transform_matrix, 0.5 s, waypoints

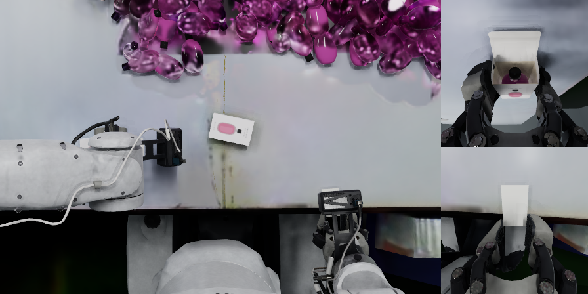R 92 -212 12, 37 2 -93, 7 -100 0, 31. L 224 216 17, 0 26 -96, -100 0 0, 51. Camera 328 -5 863, -12 1 -99, -1 -100 -1
right matrix: 0.927 0.072 0.369 0.092 0.068 -0.997 0.023 -0.212 0.370 0.004 -0.929 0.012; gripper: 0.031
left matrix: 0.003 -1.000 0.000 0.224 -0.965 -0.003 0.263 0.216 -0.263 -0.001 -0.965 0.017; gripper: 0.051

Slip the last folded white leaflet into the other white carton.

right matrix: 0.927 0.072 0.369 0.091 0.068 -0.997 0.023 -0.212 0.370 0.003 -0.929 0.012; gripper: 0.028
left matrix: 0.004 -1.000 0.000 0.225 -0.966 -0.004 0.260 0.213 -0.260 -0.001 -0.966 0.014; gripper: 0.048
